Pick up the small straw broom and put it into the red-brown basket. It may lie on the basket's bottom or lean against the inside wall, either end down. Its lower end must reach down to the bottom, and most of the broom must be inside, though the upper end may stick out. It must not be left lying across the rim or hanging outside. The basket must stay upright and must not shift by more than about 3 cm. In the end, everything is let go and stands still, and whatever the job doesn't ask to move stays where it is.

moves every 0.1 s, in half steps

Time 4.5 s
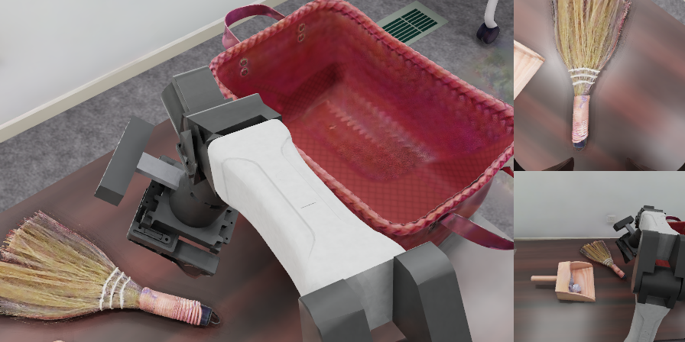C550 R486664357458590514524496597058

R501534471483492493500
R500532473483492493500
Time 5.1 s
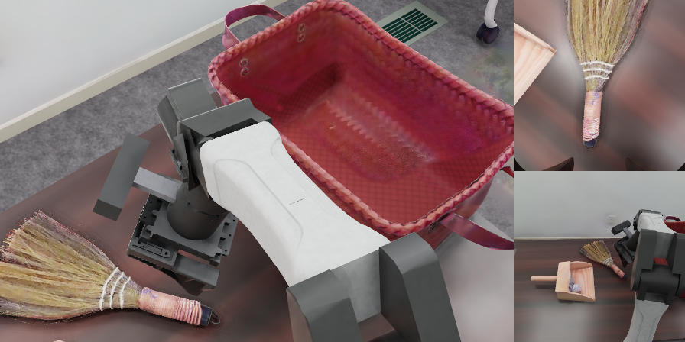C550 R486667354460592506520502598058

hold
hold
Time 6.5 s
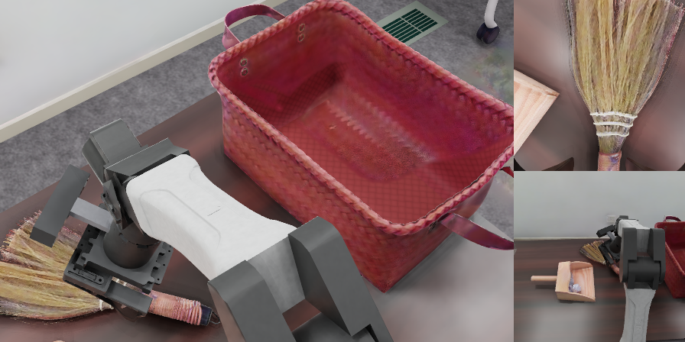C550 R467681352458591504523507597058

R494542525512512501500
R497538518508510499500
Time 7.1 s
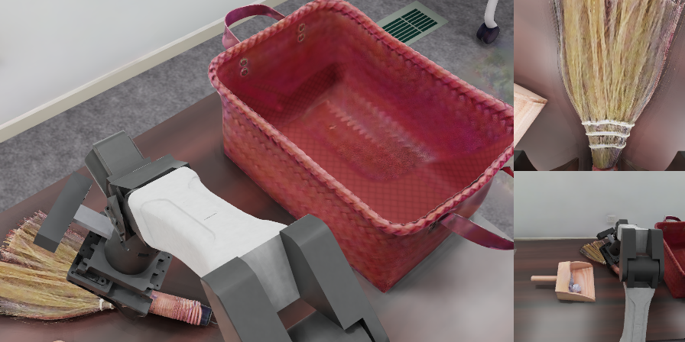C550 R466686354457590506525505597049

R504520508505506496500
R504518508505506496487
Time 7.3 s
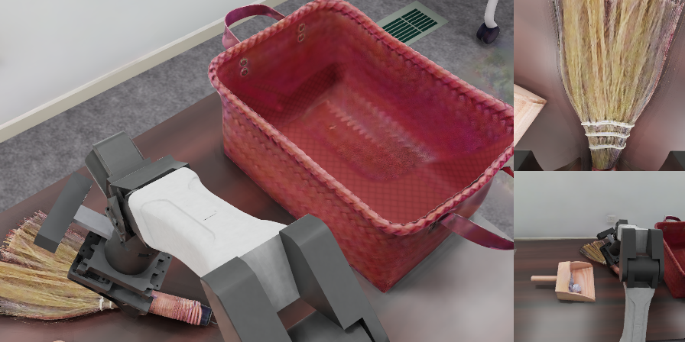C550 R465686354457590507525505597042

R504518508505506496495
R505518506504506495495
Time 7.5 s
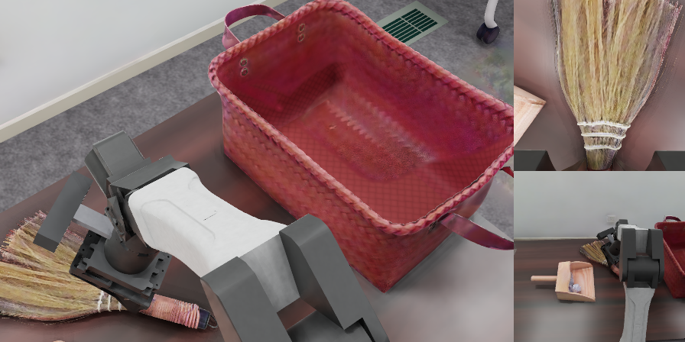C550 R465686354457590507525504597035

R506518505504506495506
R506516505504506495500
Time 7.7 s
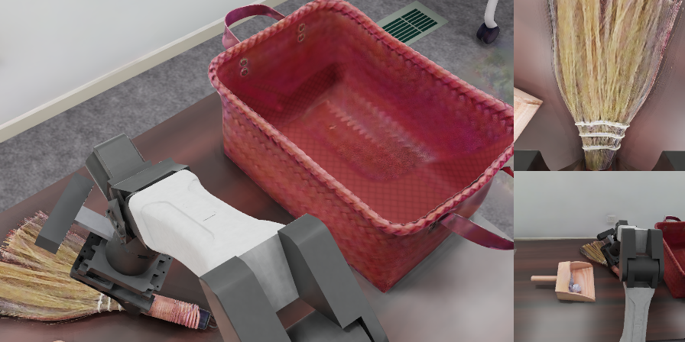C550 R466687354458590508526504596036

R505510504
R499504504
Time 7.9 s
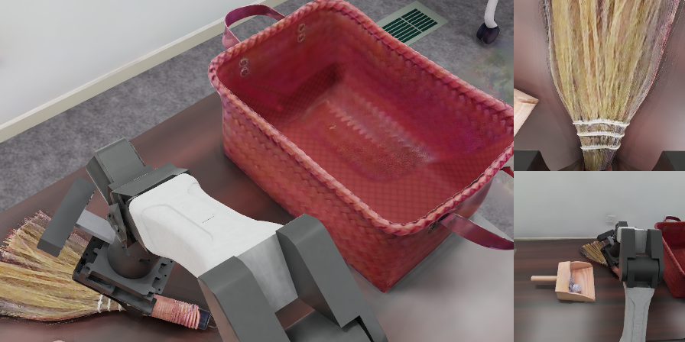C550 R466688355459591509528503596036

R498498503
R499498502502500501464
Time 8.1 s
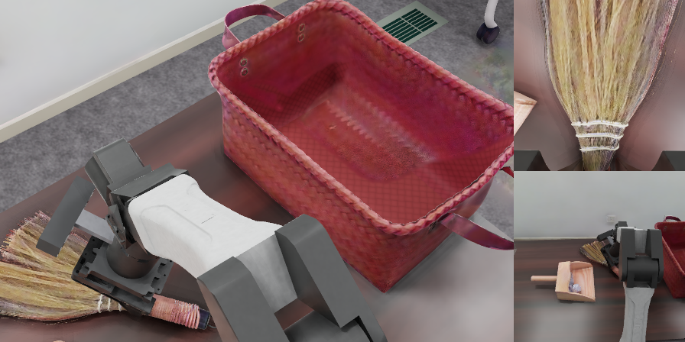C550 R466688355459591510528502596036

R500498500500498500464
R500498500500498500477
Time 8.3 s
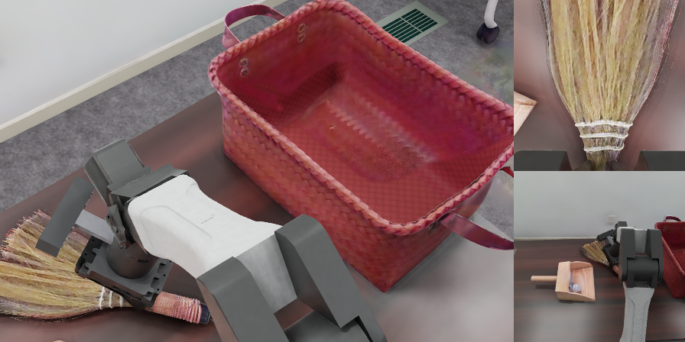C550 R466688355459591510528502596016

R500498500500498500485
R500498500500500500485
R500498500500500500485
R500486500
R502476501500500503490
R505452504
R509430504502502507490
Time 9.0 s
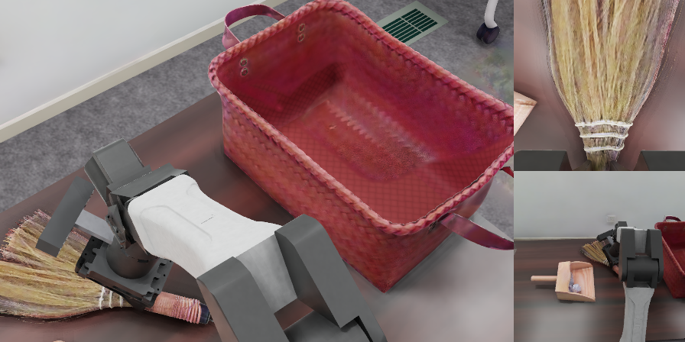C550 R466688355459591510528502596016

R522396511504506508490
R531366518506508512490
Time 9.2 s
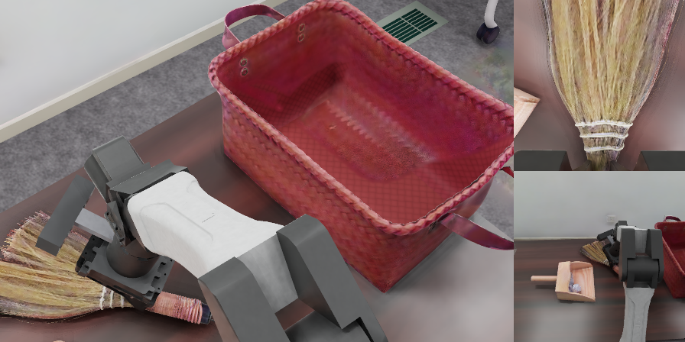C550 R467687354460591509528503596016

R543340529511512515490
R550326537513514519490
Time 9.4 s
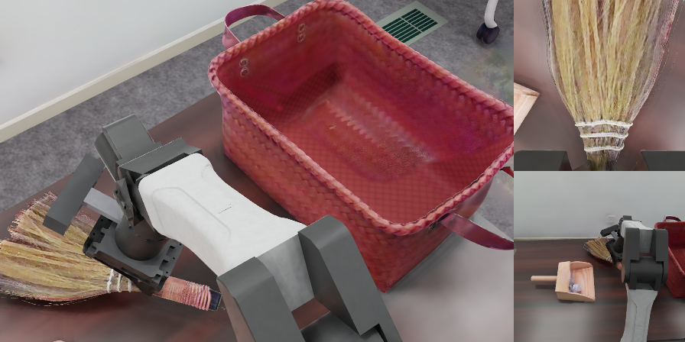C550 R470681356460591511531503595016

R548338530513514519490
R544360517509510519490
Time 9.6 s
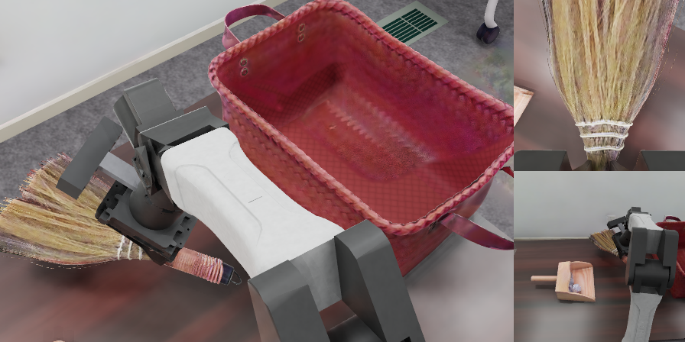C550 R475669362457589518537499593016

R536390504504506515490
R530408497501504513490
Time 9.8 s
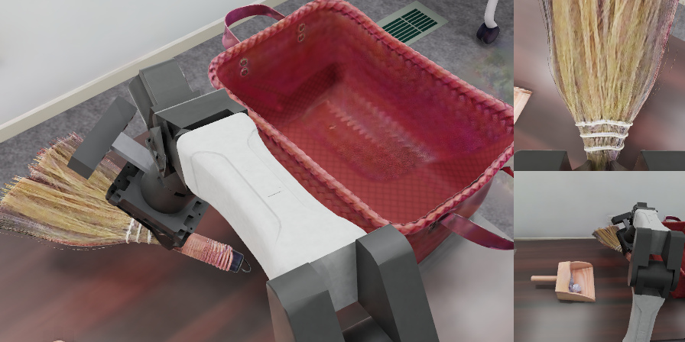C550 R478664363457588520540499592016

R518424493501502513490
R507432490503500512490
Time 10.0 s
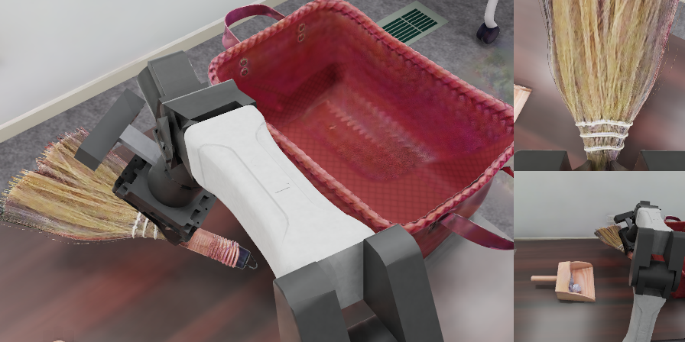C550 R479663363457588519541500591016

R500438490503498512490
R499438492505498514490
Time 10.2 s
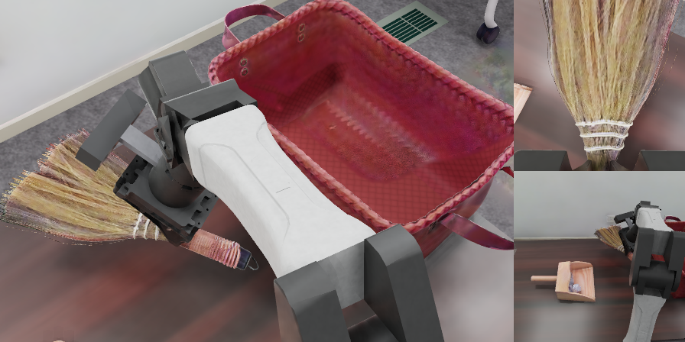C550 R480663363457589519541501591016

R498436493505498514490
R496436495508498513490
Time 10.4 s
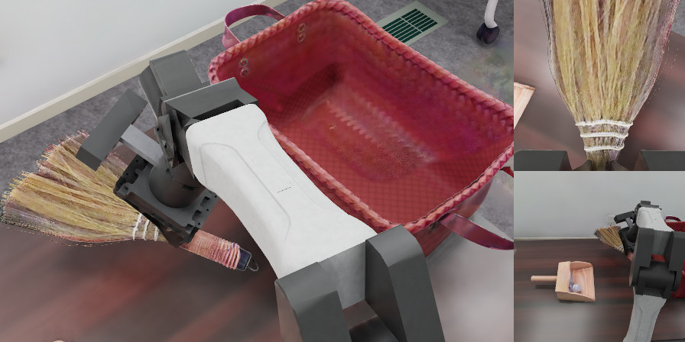C550 R480662362456588518541502591016

R498440496507498510490
R498456499507498508490
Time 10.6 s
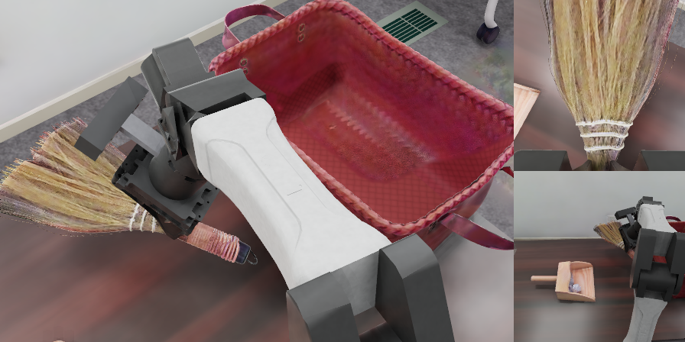C550 R479656362453586521541500591016

R500480500
R501506498
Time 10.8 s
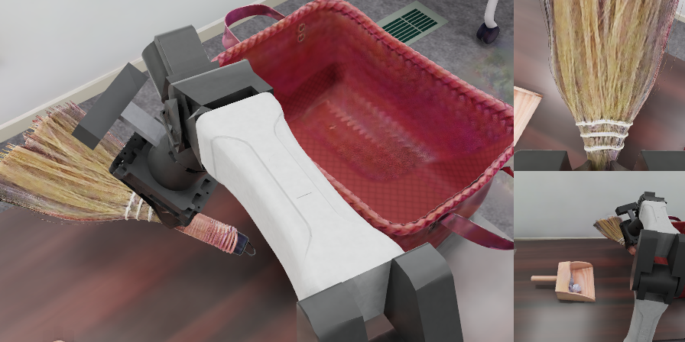C550 R479653362451584522540499591016

R504518498
R503518500
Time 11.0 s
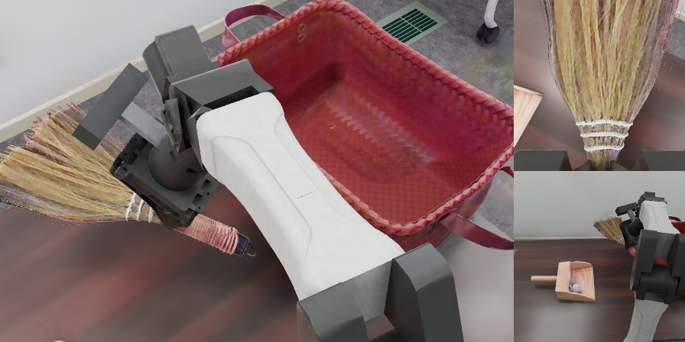C550 R479653362451585522540500592016

R503518500
R502516501
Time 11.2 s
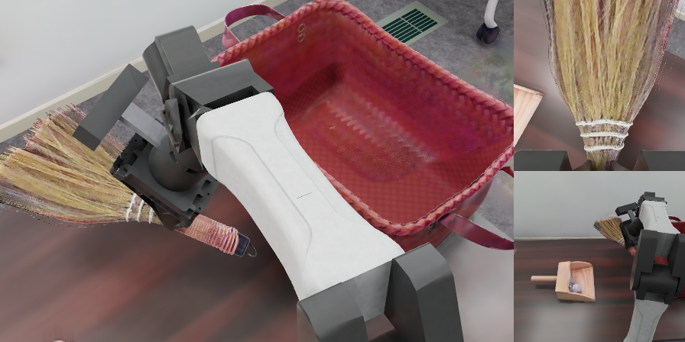C550 R479653362452585522540499592016

R502516501
R502516501
R500516500
R500516500
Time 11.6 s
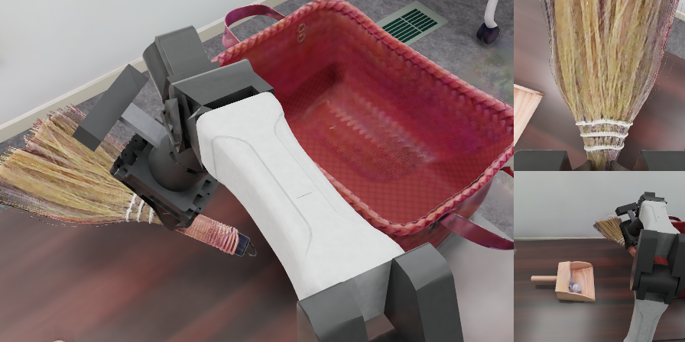C550 R479653362452585522540499592016

R502514501
R500512500
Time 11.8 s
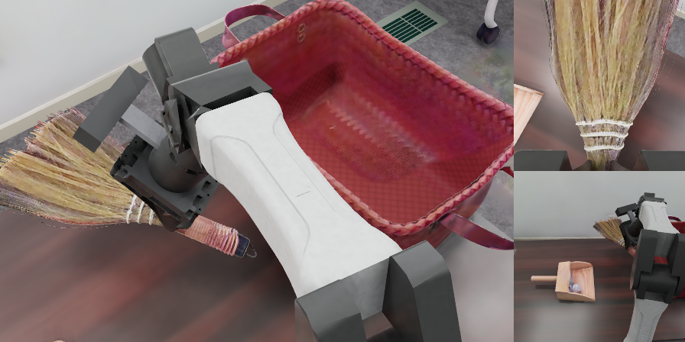C550 R479654362452585521540500592016

R500508500
R500504500
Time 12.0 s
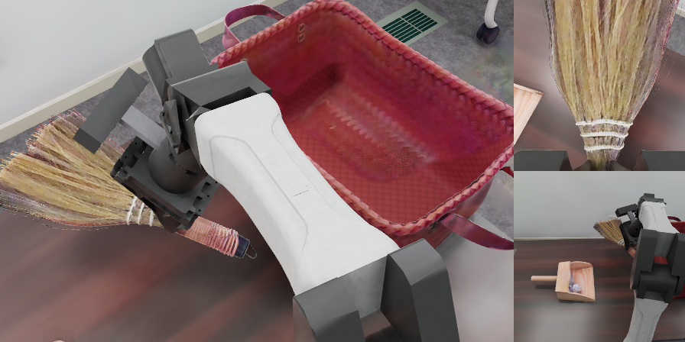C550 R479655362452585520540500592016

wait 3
R514482508502504501490
R527464517502508504490
R549438528504514508490
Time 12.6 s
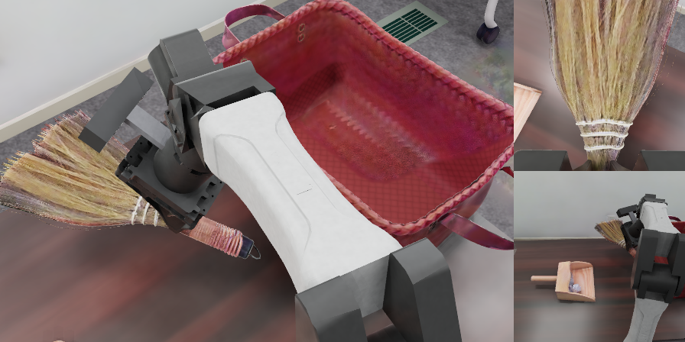C550 R480655362453586520541501591016

R563410539507518510490
R579386548511522515490
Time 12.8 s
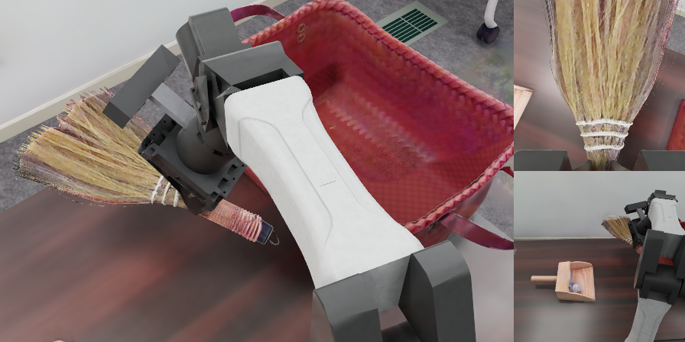C550 R488648367453584526548499588016

R588376549510524517490
R601388549507524518490
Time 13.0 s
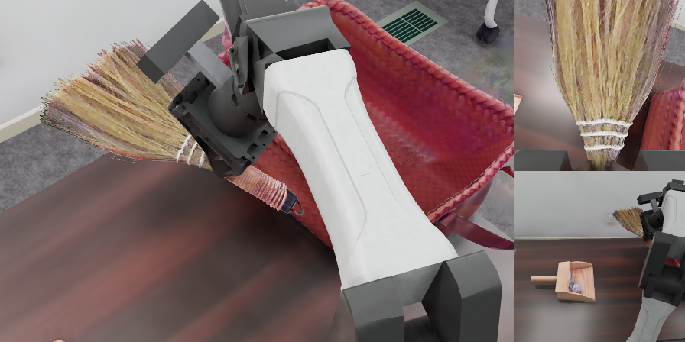C550 R496638373452581535555497583016

R606406548505524516490
R617438543503522517490
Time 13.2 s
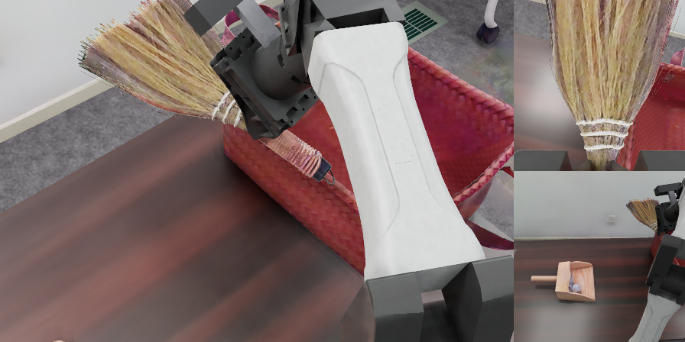C550 R506631380453578542562496578016

R621462541501520518490
R621498541501516518490
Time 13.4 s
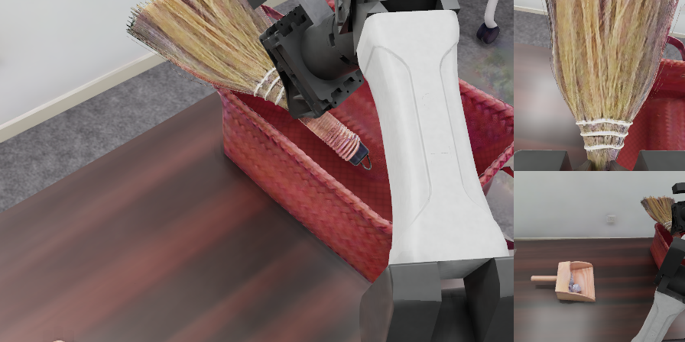C550 R518629384454576546569497573016

R616522545504514518490
R602552547505506514490
